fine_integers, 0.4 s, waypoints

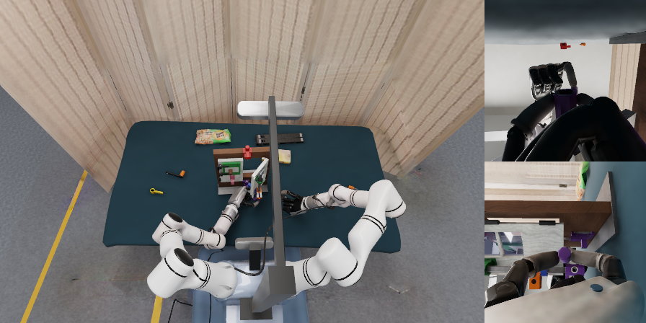R 388 -147 92, 56 83 -1, 1 -1 -100, 13, tips 14 97 113, 5 114 148, -8 78 94, -25 82 77, -43 76 77. L 375 -43 65, -2 -99 -10, 100 -2 3, 22, tips 18 96 115, 44 116 141, 34 75 79, 51 74 70, 61 80 51. Camera -129 49 1255, 51 -2 -86, -2 -100 0
38783,-14738,9230,-15286,4588,-4722,1304,1429,9658,11337,450,11387,14797,-802,7757,9400,-2470,8157,7745,-4320,7560,7729,37461,-4260,6482,13112,12524,-11497,2177,1798,9580,11467,4414,11567,14074,3416,7541,7862,5092,7425,6977,6086,8044,5115

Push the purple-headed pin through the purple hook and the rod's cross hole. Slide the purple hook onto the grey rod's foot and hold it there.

38242,-12125,8230,-15218,4684,-4727,0,1429,9645,11384,451,11361,14787,-802,7757,9400,-2470,8157,7745,-4317,7563,7713,37461,-4260,6482,13079,12552,-11477,0,1822,9553,11539,4414,11563,14073,3415,7542,7862,5092,7425,6977,6086,8045,5115
